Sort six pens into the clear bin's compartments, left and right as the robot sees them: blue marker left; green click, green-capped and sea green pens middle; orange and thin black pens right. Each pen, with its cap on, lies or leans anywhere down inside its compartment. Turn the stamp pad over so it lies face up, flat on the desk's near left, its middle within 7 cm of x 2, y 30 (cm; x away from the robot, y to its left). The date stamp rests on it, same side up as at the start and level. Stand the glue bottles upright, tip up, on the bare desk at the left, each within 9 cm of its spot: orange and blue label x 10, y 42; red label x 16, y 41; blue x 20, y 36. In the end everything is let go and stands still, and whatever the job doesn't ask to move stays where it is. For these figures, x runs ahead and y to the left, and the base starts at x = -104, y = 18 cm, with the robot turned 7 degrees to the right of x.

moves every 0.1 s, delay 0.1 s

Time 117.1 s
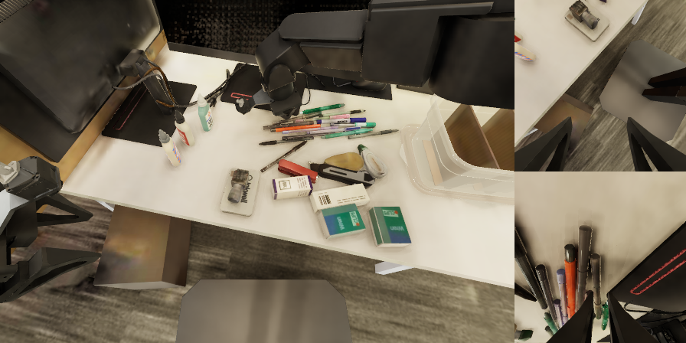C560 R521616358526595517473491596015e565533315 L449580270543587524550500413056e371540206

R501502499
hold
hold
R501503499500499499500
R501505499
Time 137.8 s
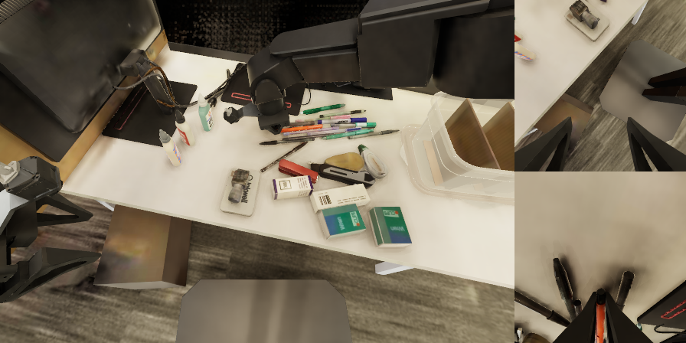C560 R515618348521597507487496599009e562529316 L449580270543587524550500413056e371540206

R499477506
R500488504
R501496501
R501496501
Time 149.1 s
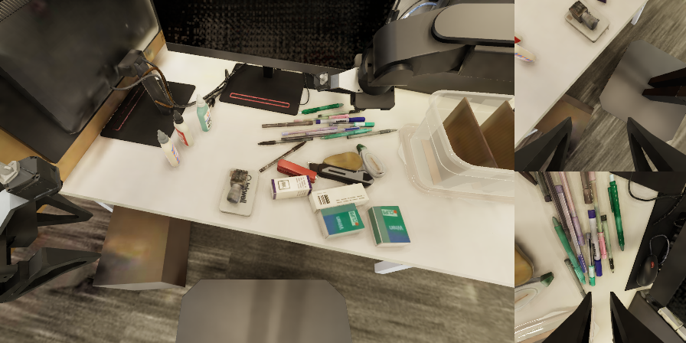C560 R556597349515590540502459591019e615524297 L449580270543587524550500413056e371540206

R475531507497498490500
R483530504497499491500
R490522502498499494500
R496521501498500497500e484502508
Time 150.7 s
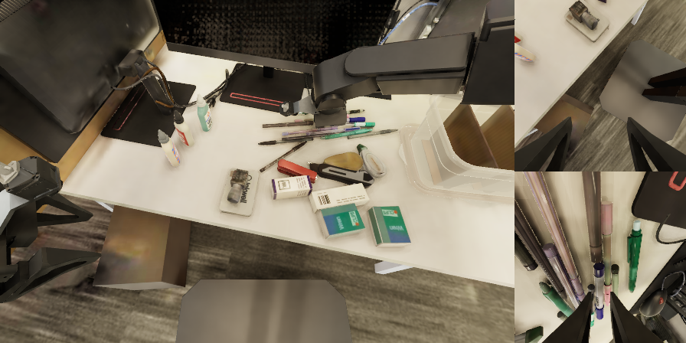C560 R547615355527589538494462592019e594530309 L449580270543587524550500413056e371540206

R497504498
R498504498
R499504499
R500503499
hold
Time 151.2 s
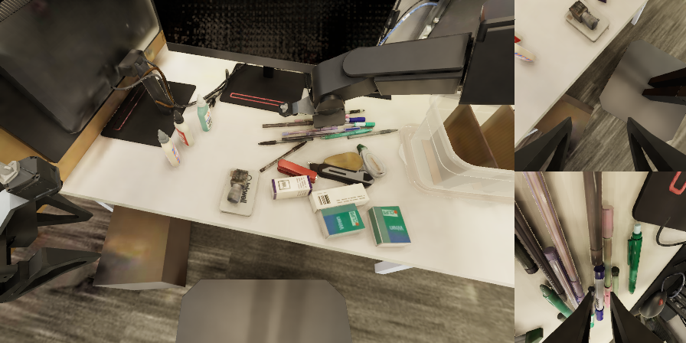C560 R547616355527588538494462592019e593530309 L449580270543587524550500413056e371540206

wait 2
R497503499
R496505498
R497509498
R500513499
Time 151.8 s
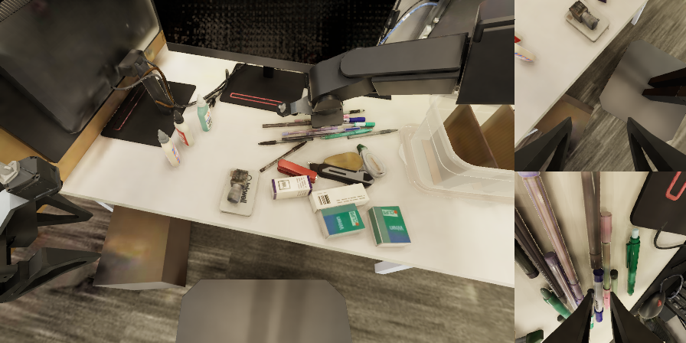C560 R545616355527589538494462592019e592530309 L449580270543587524550500413056e371540206

R502515500
R502513502
R501509501
R501505500
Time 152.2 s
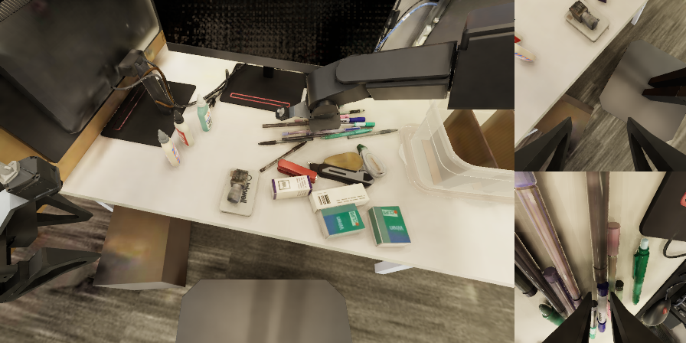C560 R545619356527589538494462592019e591532310 L449580270543587524550500413056e371540206

R501504499
R501503499
R501503499
R501503498
R501503499
R501503498
R501502499
R501502498500500500481
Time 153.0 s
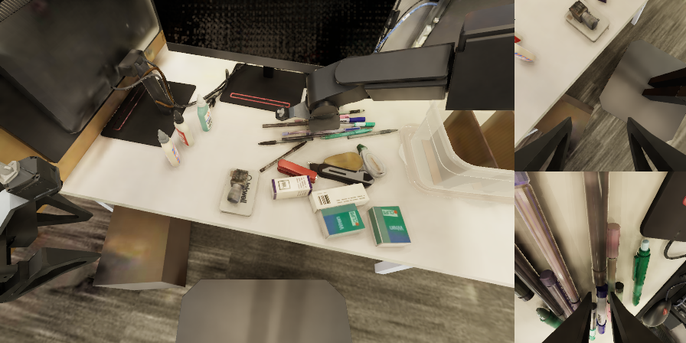C560 R545620356527588538494462592019e591533310 L449580270543587524550500413056e371540206

R501502499500500500481
R500503497499500500491
R500502498500500500491
R501502499500500500491
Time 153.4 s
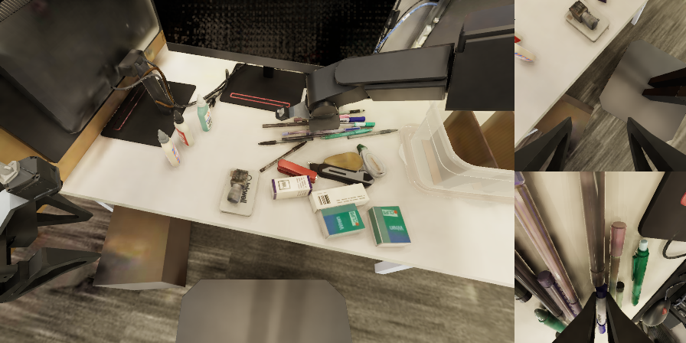C560 R545620356527588539495461592010e591533310 L449580270543587524550500413056e371540206

R500498499
R500494501
R499489502
R499484504
R499474506
R499467508
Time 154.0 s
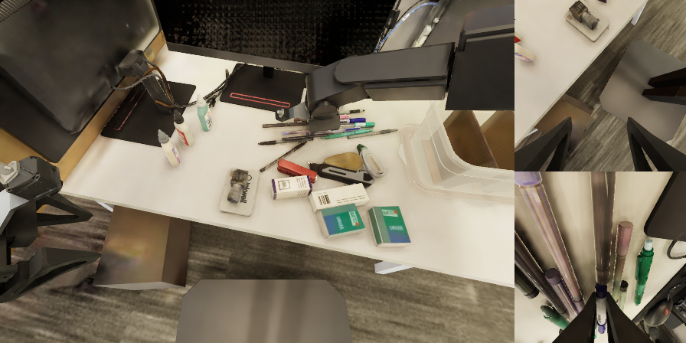C560 R545620354528589536494464593010e591532310 L449580270543587524550500413056e371540206

R500470511504500501491
R499477512504501501491
R499485508503500501491
R498486508503500501491
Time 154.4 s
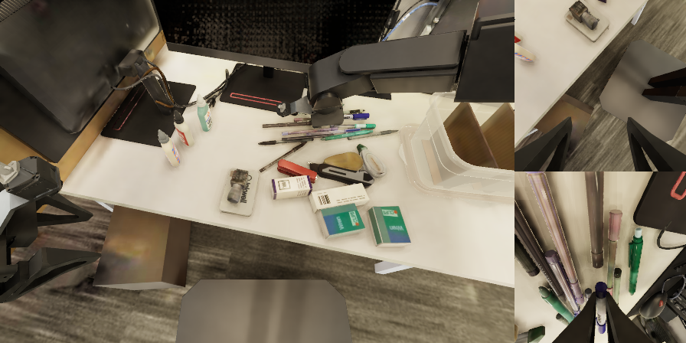C560 R546615355528589536494465593010e592529309 L449580270543587524550500413056e371540206

R499486508503500501491
R498486508503500501491
R499487508
R500492505
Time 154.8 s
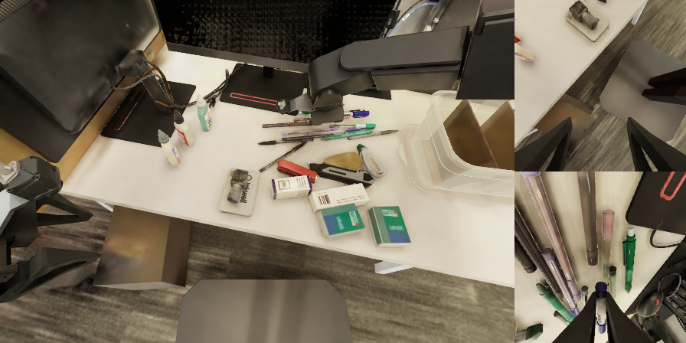C560 R545613356527589537494463593010e592529309 L449580270543587524550500413056e371540206

R501497502
hold
hold
hold
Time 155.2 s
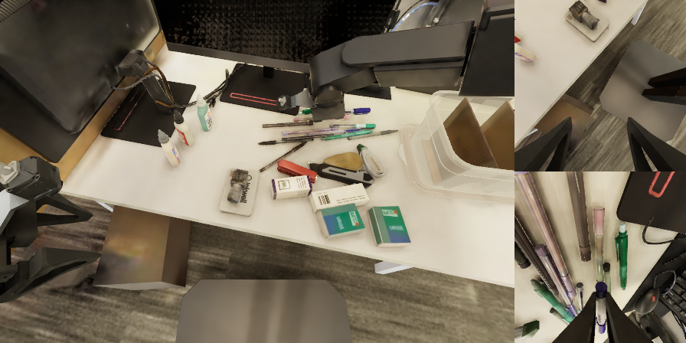C560 R545612356527588538494462592010e594527309 L449580270543587524550500413056e371540206

hold
R505483491501503503491
R512468481501505506491
R516459476501504508491
R515460475502504508491
R511463473501504508491
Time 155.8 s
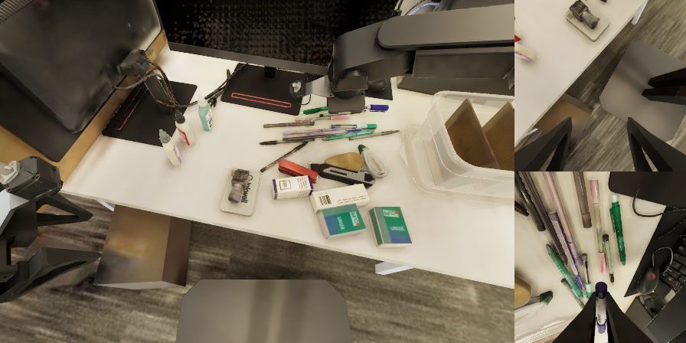C560 R551600350524590538504460592010e605522303 L449580270543587524550500413056e371540206

R511463472501504509491
R512462475502503508491e529474474
R514462475501503508491e528472473
R520468480502502508491
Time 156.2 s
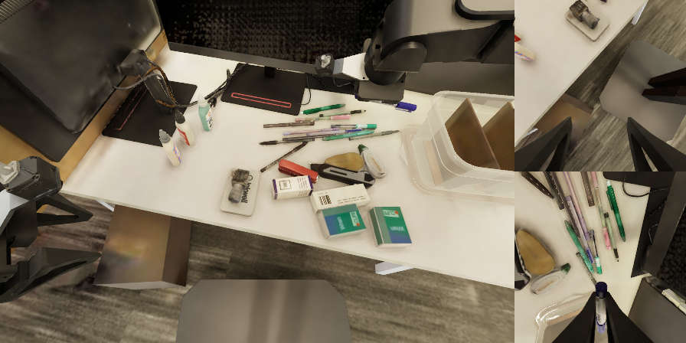C560 R557581340514591538517460590010e620514291 L449580270543587524550500413056e371540206

R525477482501502511491
R532484487501502513491
R533484494503502514491
R526491497501502509491
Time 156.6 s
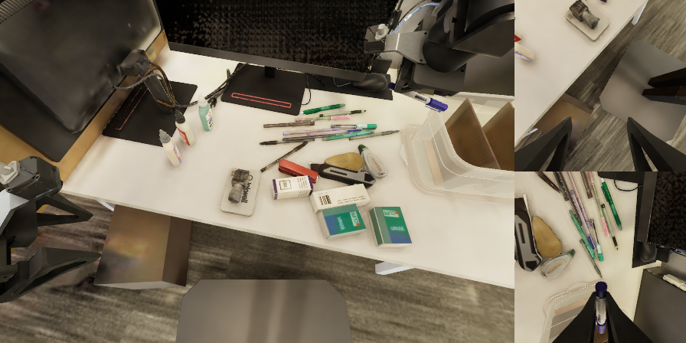C560 R567574335500592540524461589010e631509277 L449580270543587524550500413056e371540206

R524493498501502508491
R522492499501500511491
R532494501502503514491
R532496504502505515491
